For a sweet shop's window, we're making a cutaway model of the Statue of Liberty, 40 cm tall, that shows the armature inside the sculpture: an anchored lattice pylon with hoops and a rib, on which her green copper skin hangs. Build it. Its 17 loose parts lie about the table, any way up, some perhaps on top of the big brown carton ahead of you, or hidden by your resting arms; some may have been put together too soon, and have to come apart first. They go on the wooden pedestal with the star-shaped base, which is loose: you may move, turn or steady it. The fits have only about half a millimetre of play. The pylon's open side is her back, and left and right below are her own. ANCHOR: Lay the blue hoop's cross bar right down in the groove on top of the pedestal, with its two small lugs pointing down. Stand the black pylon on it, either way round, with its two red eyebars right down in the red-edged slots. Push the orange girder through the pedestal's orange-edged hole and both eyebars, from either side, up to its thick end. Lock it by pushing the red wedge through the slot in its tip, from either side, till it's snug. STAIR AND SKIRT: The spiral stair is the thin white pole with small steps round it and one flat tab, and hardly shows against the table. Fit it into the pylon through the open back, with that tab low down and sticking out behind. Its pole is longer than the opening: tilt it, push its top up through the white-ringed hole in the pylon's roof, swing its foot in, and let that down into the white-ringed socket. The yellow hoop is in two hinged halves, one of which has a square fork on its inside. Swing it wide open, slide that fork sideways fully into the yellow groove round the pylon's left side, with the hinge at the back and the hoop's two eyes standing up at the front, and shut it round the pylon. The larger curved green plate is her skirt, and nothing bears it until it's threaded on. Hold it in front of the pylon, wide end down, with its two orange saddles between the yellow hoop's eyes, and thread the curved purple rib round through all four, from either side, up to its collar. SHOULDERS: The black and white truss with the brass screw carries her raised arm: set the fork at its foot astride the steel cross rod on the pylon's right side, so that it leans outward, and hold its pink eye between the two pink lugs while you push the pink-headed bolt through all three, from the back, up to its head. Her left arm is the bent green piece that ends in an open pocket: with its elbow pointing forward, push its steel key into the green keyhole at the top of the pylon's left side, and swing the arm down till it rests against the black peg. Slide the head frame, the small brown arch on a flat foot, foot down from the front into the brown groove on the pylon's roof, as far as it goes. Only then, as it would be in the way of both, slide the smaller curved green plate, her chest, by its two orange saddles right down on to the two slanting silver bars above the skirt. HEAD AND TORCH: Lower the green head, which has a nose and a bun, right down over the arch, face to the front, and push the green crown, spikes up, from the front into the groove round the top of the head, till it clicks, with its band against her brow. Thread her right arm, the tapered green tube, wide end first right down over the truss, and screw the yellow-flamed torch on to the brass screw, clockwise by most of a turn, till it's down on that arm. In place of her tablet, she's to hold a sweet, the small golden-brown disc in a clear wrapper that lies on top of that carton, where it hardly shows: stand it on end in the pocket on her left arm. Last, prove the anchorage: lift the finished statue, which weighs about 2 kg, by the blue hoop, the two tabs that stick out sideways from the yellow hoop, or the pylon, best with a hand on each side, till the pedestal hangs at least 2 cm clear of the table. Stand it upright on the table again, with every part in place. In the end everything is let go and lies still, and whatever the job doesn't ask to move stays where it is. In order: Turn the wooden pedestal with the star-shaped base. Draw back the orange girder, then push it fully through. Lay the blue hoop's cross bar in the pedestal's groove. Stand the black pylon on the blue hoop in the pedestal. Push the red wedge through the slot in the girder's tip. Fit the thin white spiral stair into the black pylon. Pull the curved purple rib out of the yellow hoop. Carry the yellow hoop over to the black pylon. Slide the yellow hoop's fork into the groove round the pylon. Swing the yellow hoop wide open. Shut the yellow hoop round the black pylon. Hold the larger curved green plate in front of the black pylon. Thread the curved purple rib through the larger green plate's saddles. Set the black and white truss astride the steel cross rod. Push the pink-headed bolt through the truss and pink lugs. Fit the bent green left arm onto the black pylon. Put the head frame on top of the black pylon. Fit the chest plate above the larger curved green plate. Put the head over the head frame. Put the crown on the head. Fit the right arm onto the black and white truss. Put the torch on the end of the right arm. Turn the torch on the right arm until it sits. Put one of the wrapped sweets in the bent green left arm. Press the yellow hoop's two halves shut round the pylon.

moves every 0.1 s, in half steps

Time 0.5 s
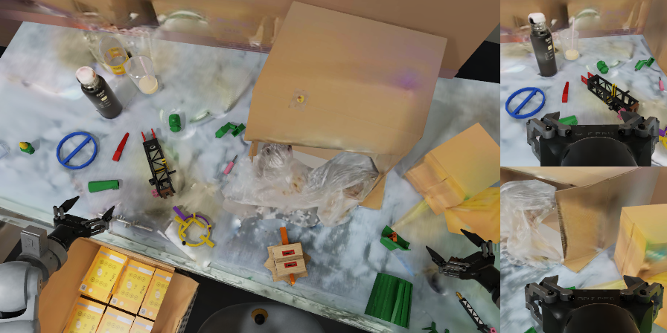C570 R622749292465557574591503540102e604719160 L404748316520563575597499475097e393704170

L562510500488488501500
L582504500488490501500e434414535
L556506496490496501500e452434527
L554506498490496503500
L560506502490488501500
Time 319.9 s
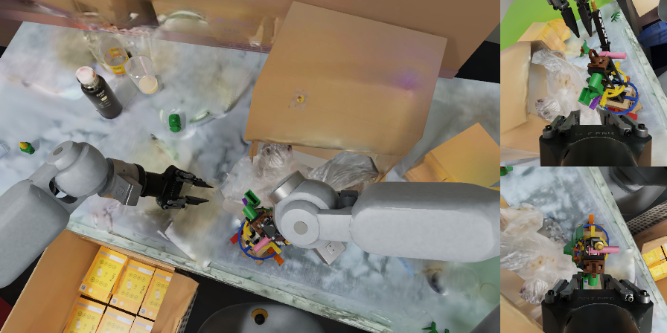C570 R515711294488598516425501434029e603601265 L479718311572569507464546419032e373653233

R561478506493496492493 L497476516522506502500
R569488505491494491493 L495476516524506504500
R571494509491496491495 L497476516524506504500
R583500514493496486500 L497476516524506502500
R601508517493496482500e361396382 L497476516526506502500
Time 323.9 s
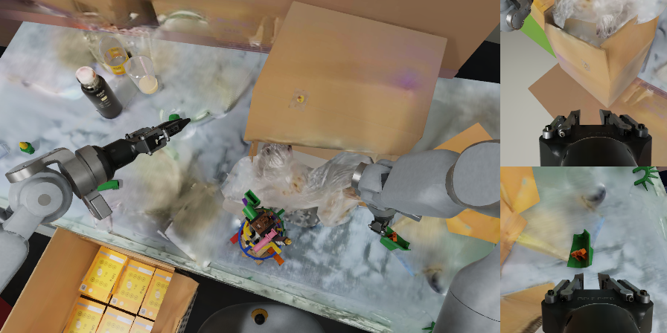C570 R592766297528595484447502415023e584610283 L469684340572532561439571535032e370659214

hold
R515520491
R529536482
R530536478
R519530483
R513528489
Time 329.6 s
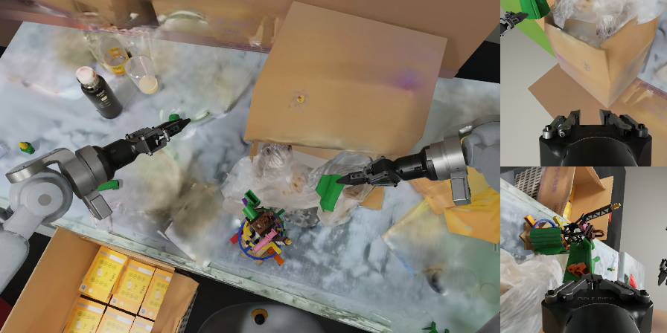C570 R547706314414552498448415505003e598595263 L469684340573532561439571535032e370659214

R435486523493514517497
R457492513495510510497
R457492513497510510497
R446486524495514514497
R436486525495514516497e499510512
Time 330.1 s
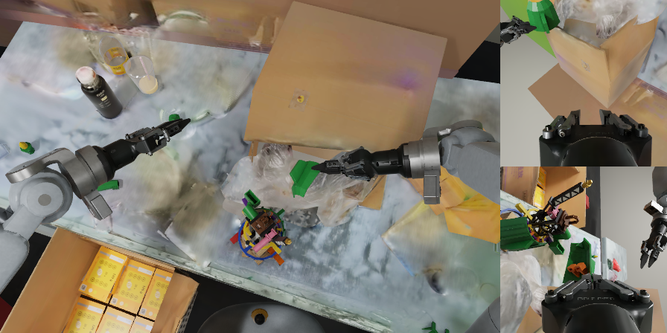C570 R534703321409541507461409515003e594596266 L469684340573532561439571535032e370659214

R457494513497510510497e506508506
R455490513497510512497
R444486524495514516497
R433486523495514516497
R457492513497510510497e514510503
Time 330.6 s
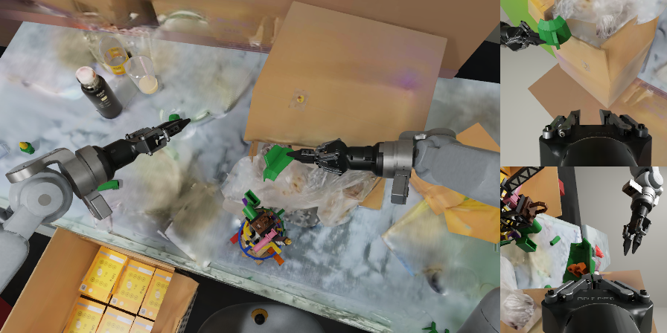C570 R520700327406530517474406522003e592598270 L469684340573532561439571535032e370659214

R457492513495510510497e524512502
R446482526495516516497
R433484523495514516497
R455492511497508510498e519516509
R455492513497510510497e531522508 L500502500
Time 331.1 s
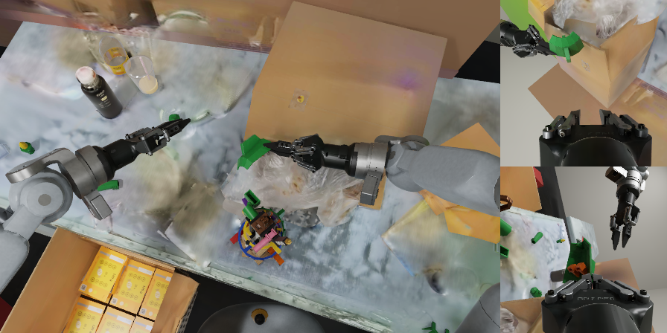C570 R508697333406520527487405528003e594602272 L469684340573532561439571535032e370659214

R446480528495516516498 L500502502500502498500
R435484521495514516498 L500502504
R455492513497510510498e511524515 L498504504498502500500
R463494509497508510497e523526512
R467486516499510512498
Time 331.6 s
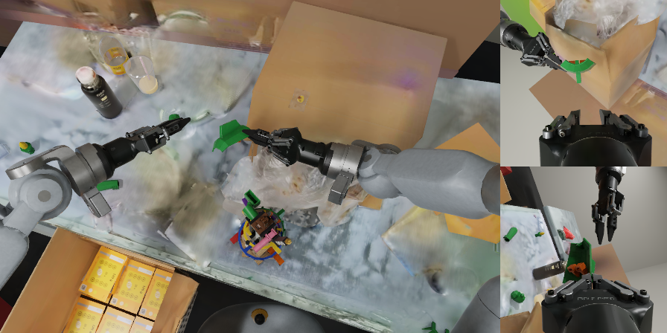C570 R497693339408510538502405531003e597607276 L469684341574532560440572536032e370658215

R467490510499506508498
R472494508498504506498
R478496508498504506497e509516509
R484496507498504504498e515516507
R488494507498504504497
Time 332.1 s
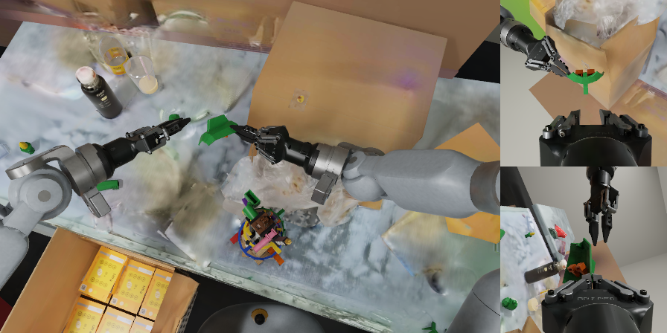C570 R491692341409507542508406533003e596610279 L469685341574532560440572536032e370658215

R490494505500504504497
R490496505
R490498503500502502498
R490496505500504502498
R492498505e510510503
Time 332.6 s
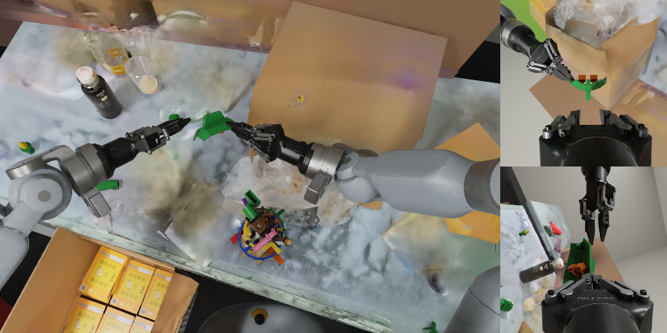C570 R488691342411505545511406533003e596611280 L469685341574532560440572536032e370658215

R494498498e512510501
hold
hold
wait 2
L523514506
L539526513
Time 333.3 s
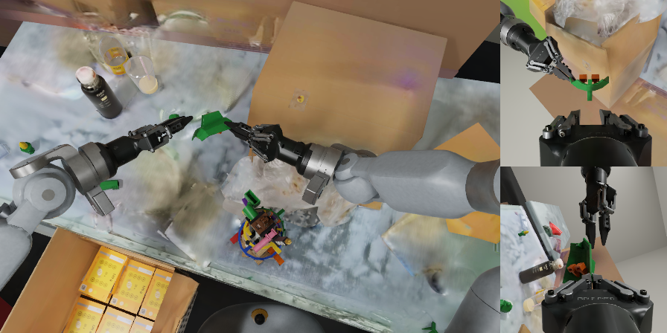C570 R488691342411505545512406533003e597612280 L472685342574531560440572536032e370658217

L539532509498500500500
L529524510
L525518512
L523516510
L513514509
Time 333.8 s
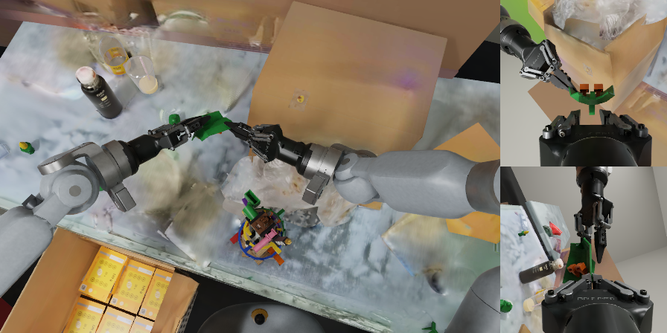C570 R488691342411505545511406533003e597612280 L479690345574531560440572536032e371656225

L509512509
L509510509
L509510509
L509510509
L509508509
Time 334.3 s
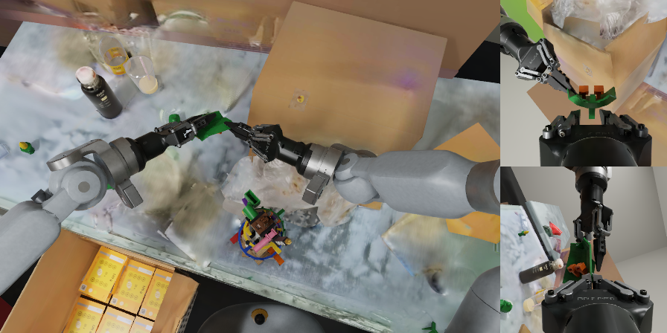C570 R488691342411505545511406532003e597612280 L482691347574531560440572536032e372655228

L507508508
L502506504500498500469
L498506502500498500469
L500504498500500500480
L502502498500500500493
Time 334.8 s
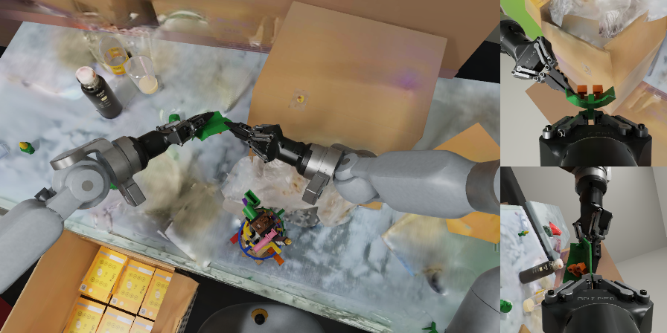C570 R488691342411504545512406532003e597612280 L482692348573531561440572535009e372655230

L502502498500500500493
L502502498500500500493
L502502498
L502502498
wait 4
R500500500500500502514
R500500500500500502509
R500500502500500500506
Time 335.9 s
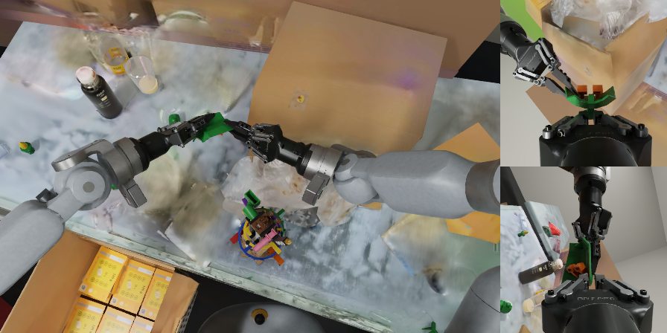C570 R488691342411504545512406532011e597613280 L483692348573531560440572536009e372655229

L496500502
L496500502
L496500502
L496500502
L496500502
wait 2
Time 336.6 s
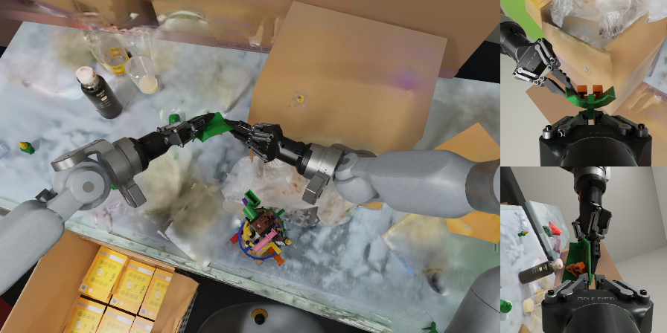C570 R488691342411504545512406532011e598612279 L482692348573531561440572535009e372655229

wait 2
R527498486
R554496472 L500498502
R568496467
R558478466494502498500e562478443 L513508491499506508493
R550462466490500497500e561466427 L527518480499510516493
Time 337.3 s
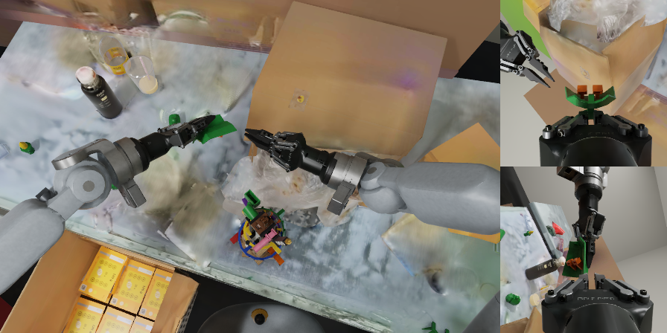C570 R500689336411507544510407535011e608609270 L483694347573535559438570536009e372655230

R546448467490500499500 L534518477499512520493
R548452467488502497500 L536520473497514520493
R548454465486500497500 L536518473497514520493
R548452465488500497500e553478404 L534518475498512522493
R553468462486500497500e563496403 L534518475500512522493
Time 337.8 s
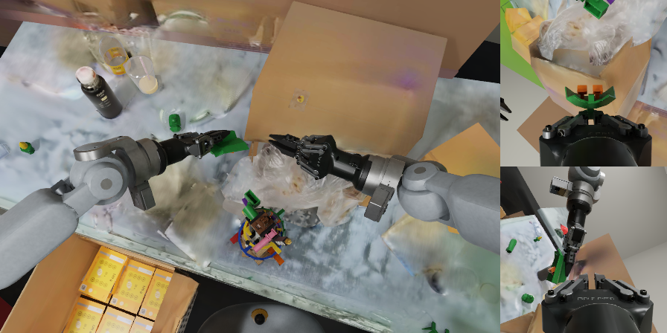C570 R512678327411516542507412547011e619600248 L491701341571550549430558541009e374651237

R555478458484500497500 L536516473499514520493
R559488460484502495500 L534518474497514520493
R559494458484500495500e554518408 L534518475497512520493
R559500458484500497500e566538409 L534518475499512520493
R557496462484502499500 L534518474499514520493
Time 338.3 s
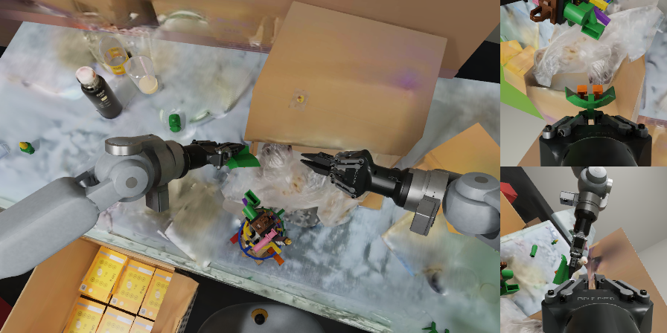C570 R527677316411526539503420560011e631603227 L499706334565564540425545549009e379646246

R548522467486502497500 L534520474497514520493e529456542
R540548473490502497500e553560462 L534520474498512522493e535450544
R534558474490500497500e568584469 L530520476498512522493
R523554482492500503500 L532522474497512520493
R517562487494500500500 L530522476497512520493
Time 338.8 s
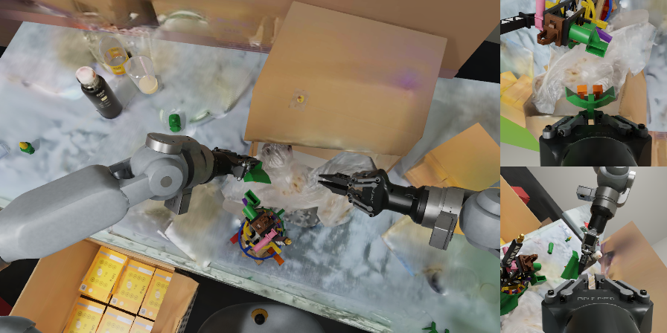C570 R536689309412531536501426567011e641614219 L507713327556577531424532556009e388637257

R517572489492502499500e542576499 L530520476498512522493e551446542
R515574491494502498500e546590493 L529520480500512522493e557438540
R513568491496500502500 L529520480500512522493
R513572491494500500500 L529522478497512520493
R513574491494502500500 L530520478497512520493
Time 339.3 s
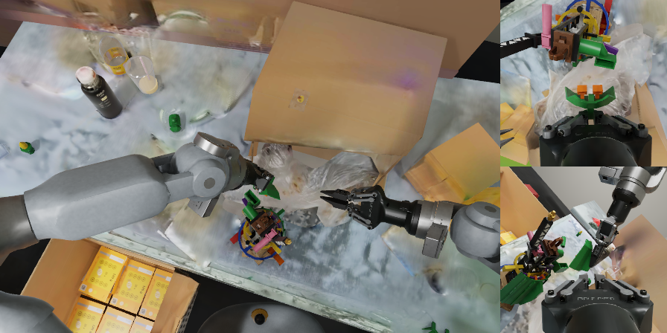C570 R540707306412534534500429570011e649631219 L515719321543587524426519564009e402625268

R513572491e526580492 L529520480498512522493e578440531
R513574491494502500500e525588484 L531520480500512522493e588432526
R514572493494502500500 L527520482500512522493
R516572493496500498500 L527522480497512520493
R514566493494502498500 L525520482499510518493
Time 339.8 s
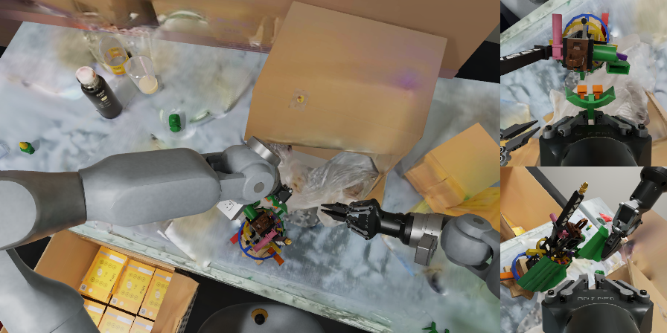C570 R543725304413536533499431573011e653650217 L522725314528594517431507572009e421614275

R510542497 L517512491501506512493e566458501
R506534498e502560478 L509514489501504508493e554460496
R506536498e500568474 L499516492501502508493
R504530500498500502500 L501520486499504508493
R508526497 L503516490500504506493
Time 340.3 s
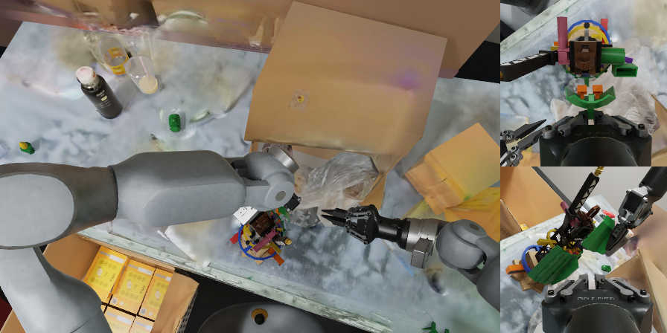C570 R545734303413537533500433574011e654663212 L524729311522596516433503574009e432609277

R506524498e497538482 L501516492
R504520498e497536484 L500512494500502504493e524488498
R502516500 L499510492e526484496
R502514498 L502506496500502504493
R502512498498500498500 L500506496
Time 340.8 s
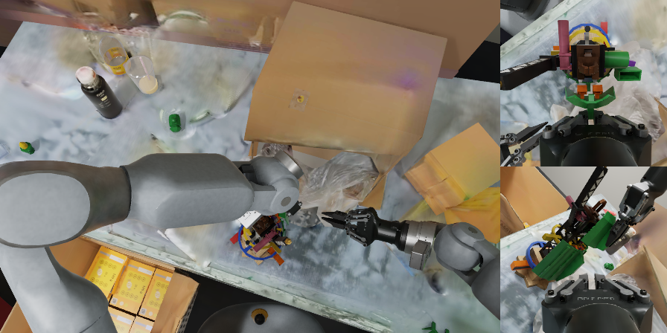C570 R546738302413537532499433574011e653670209 L524732310519597515434501575009e437608277

R502512498 L502506496
R502510500 L502506496500500502493
R502508500 L500506496
R502504500 L500504498
hold
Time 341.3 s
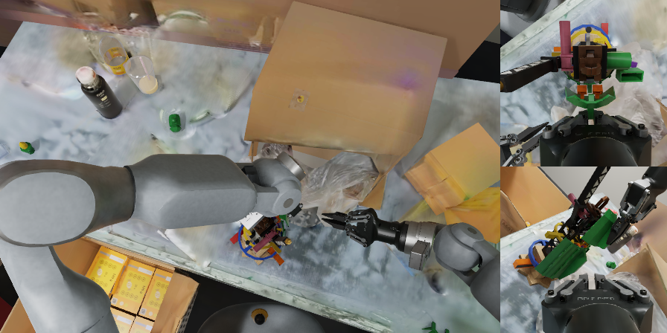C570 R546740302413538532499434575011e653671209 L524733309518597515434500576009e438608277

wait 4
L500502498
L500504496
L498506496
L496506496
L496506498
L498504500
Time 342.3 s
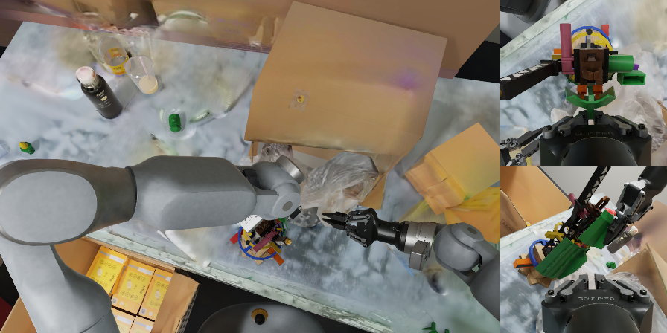C570 R546740302413538532499434575011e653671209 L524734308518597515435500576009e438608278

L498504500
hold
L498502498
L498502500
L496504500
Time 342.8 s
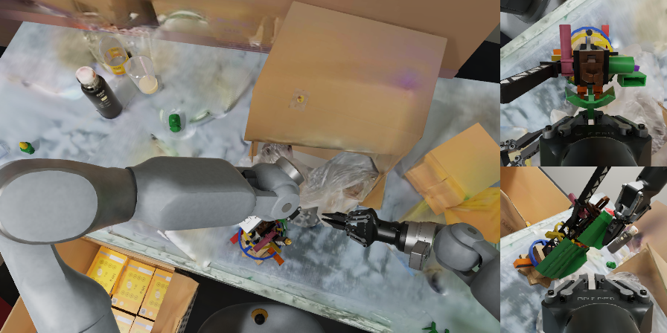C570 R546740302413538532499434575011e653671209 L523735308518597515435500576009e438608278

L496504498
L498504498
hold
L496504498
L496506496
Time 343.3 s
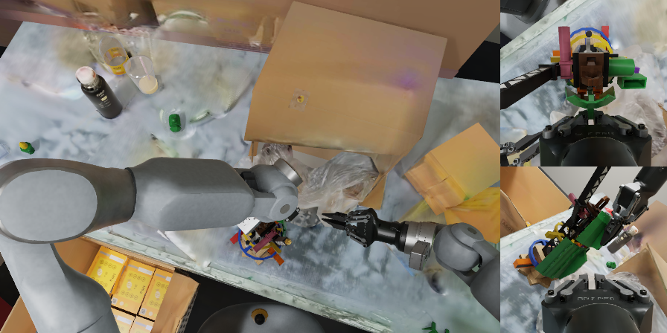C570 R546740302413538532499434575011e653671209 L523736308518597515435500576009e437609278

L496508496
L496508496
L496508496
L496508496
L496506496
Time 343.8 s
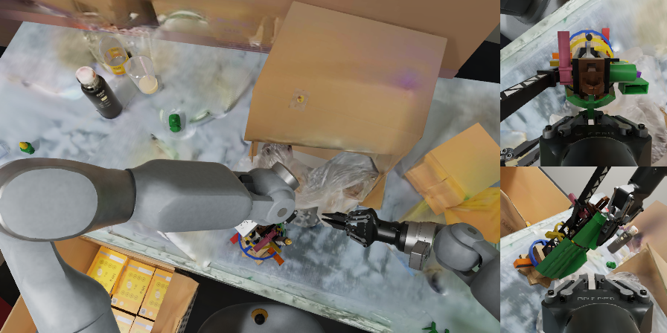C570 R546740302413538532499434575011e653671209 L522738307518597515435500576009e437610279

L498504498
L498504498
L498504498
L500500500
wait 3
L500500500500500500514
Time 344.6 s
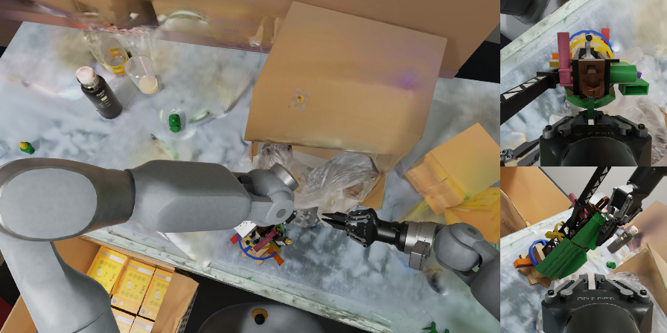C570 R546740302413538532499434575011e653671209 L522739307518597516435500576009e437610279

L500500500500500500509
L500500500500500500507
hold
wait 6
L494470494
L489442491
